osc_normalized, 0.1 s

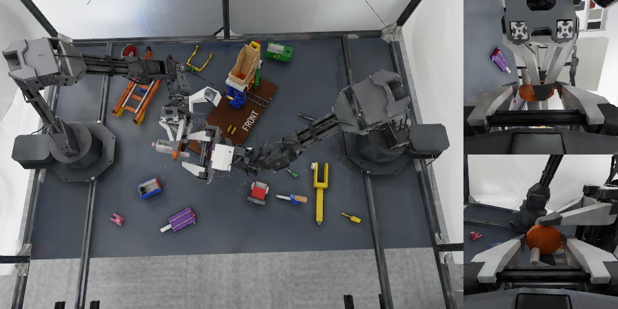R -54 127 189, 21 98 1, 93 -20 32, 55. L -49 137 190, -96 -3 -27, -27 8 96, 61. Camera -319 -13 968, 30 1 -95, -2 -100 -1

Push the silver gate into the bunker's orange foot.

[0.000, 0.000, 0.000, 0.000, 0.000, 0.000, 0.54, 0.071, -0.004, 0.022, -0.014, -0.018, -0.004, -1.00]
